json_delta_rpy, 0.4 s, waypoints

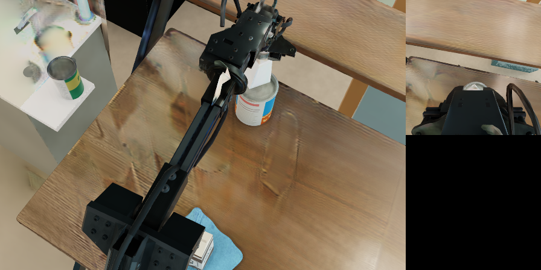R 506 59 171, 50 10 -86, 21 -98 0, 26. Camera 81 -108 765, 39 24 -89, 53 -85 0

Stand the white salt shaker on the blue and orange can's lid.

{"arm": {"position": {"x": 0.8, "y": -3.1, "z": -2.9}, "rotation": {"roll": 0.3, "pitch": 0.0, "yaw": 0.2}, "grip": 0.00}}
